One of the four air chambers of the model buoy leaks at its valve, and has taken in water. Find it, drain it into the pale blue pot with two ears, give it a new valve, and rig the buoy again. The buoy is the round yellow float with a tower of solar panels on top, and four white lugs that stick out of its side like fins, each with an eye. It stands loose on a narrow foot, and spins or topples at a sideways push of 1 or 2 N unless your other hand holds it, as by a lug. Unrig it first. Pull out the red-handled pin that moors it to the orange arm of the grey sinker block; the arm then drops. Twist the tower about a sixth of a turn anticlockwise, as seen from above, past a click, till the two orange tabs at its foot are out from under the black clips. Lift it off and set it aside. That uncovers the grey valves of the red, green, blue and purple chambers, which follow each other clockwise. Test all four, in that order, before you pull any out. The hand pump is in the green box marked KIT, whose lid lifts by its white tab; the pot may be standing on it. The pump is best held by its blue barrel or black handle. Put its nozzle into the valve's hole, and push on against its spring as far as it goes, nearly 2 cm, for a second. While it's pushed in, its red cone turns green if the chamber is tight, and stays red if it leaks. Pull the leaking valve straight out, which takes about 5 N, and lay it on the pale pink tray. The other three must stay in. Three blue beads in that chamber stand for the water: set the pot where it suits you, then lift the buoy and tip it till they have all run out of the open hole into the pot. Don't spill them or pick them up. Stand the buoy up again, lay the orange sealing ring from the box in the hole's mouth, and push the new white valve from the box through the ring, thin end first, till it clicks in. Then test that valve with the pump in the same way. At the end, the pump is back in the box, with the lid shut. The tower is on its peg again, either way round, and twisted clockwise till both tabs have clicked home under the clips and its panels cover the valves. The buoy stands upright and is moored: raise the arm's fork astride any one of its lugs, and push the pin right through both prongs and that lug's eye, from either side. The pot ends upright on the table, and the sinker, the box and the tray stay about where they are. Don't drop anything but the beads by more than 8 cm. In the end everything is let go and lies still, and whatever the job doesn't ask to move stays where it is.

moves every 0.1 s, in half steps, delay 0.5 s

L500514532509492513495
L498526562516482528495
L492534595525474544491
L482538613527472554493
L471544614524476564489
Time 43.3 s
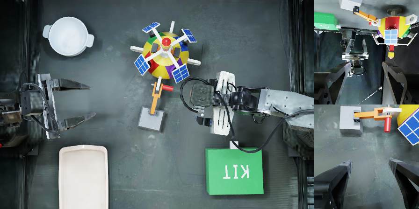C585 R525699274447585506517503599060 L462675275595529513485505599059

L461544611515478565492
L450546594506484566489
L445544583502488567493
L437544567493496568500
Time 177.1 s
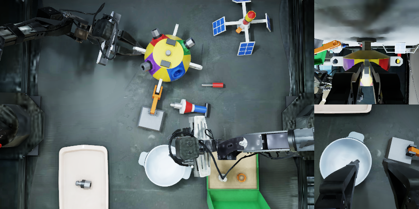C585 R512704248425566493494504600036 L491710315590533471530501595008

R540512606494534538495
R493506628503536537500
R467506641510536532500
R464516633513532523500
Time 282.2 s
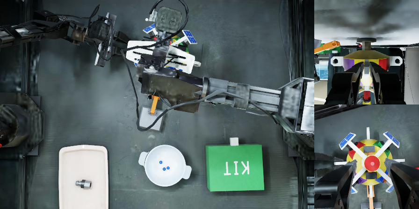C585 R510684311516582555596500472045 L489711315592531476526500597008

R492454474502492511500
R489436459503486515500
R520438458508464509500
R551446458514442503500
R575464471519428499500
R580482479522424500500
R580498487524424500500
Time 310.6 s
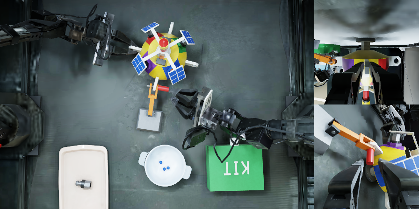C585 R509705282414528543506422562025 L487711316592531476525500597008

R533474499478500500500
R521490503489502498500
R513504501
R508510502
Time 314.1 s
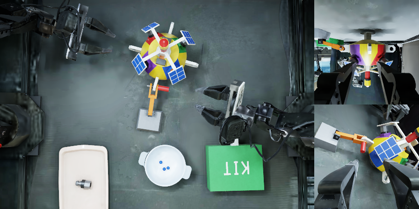C585 R523693279413537533508445583040 L469700318592531476525501597037

L495502496
L496502498
hold
L497502499
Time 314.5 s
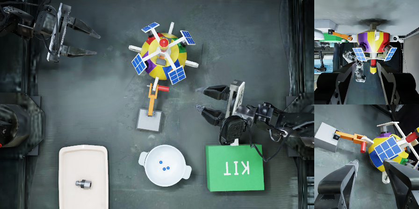C585 R523693279413537533508445583040 L462691314592530476525500597037

hold
L497502502
hold
hold
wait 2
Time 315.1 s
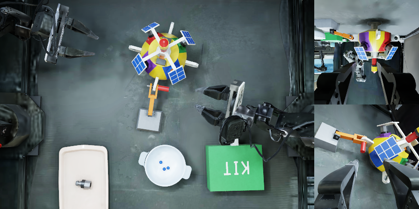C585 R523693279413537533508445583040 L461691313592531476525500597037

hold
hold
hold
hold
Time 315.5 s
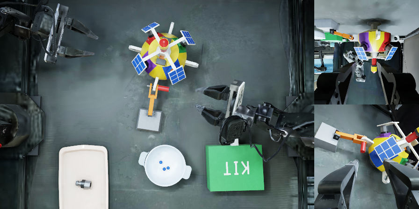C585 R523693279413537533508445583040 L461691313592531476525500597037

hold
hold
hold
hold
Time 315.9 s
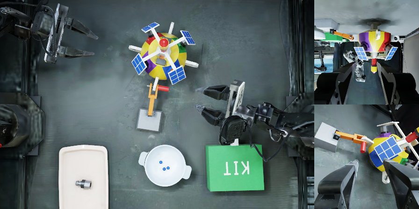C585 R523693279413537533508445583040 L461691313592531476525500597037

hold
hold
hold
hold
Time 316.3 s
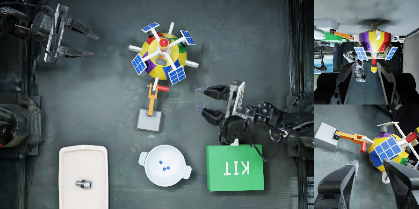C585 R523693279413537533508445583040 L461691313592531476525500597037

done
